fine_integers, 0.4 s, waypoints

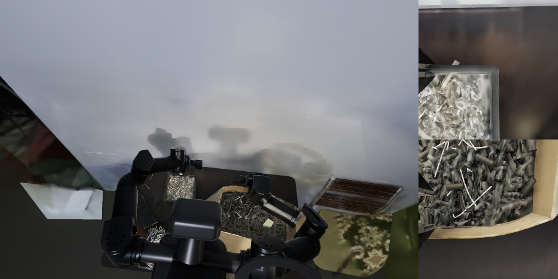R 398 -264 166, 2 -1 -100, 100 -9 2, 36. L 511 154 67, -1 0 -100, -100 -4 1, 4. Camera -82 -44 1357, 57 4 -82, 11 -99 3
39795,-26366,16645,23099,21020,174,3610,51142,15417,6727,22631,-21696,-196,440

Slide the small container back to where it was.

41772,-27666,16822,23105,21029,177,4160,53335,15631,6948,22832,-21585,-12,205
